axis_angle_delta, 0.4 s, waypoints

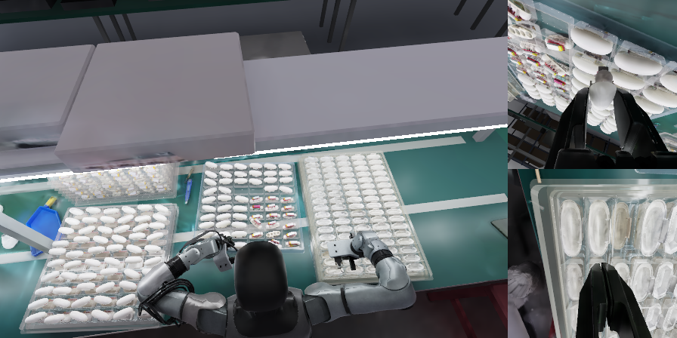R 163 -296 126, 0 16 -99, 100 -7 -1, 0. L 268 115 113, 43 -26 -86, -10 94 -33, 22. Camera -89 20 1079, 57 -3 -82, -9 -100 -3

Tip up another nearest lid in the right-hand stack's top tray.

right position: 0.0 0.0 0.0; rotation: 0.87 0.48 0.13 0.1
left position: -1.2 -1.4 -0.9; rotation: -0.40 -0.32 -0.86 4.8; gripper: 1.5
